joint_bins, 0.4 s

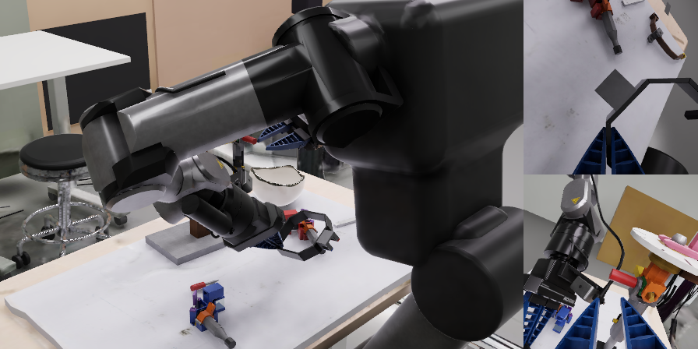R joints -39 -62 54 -87 16 -56 -49, 351 -43 278, 0 99 -10, 91 4 42, 20. L joints -51 58 -82 -107 -80 -20 -82, 268 10 105, 4 -75 -66, -65 -52 55, 4. Camera -554 884 768, 65 -65 -40, -71 -70 0

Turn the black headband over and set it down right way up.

149 124 114 109 134 135 88 49 167 125 172 144 195 97 190 0
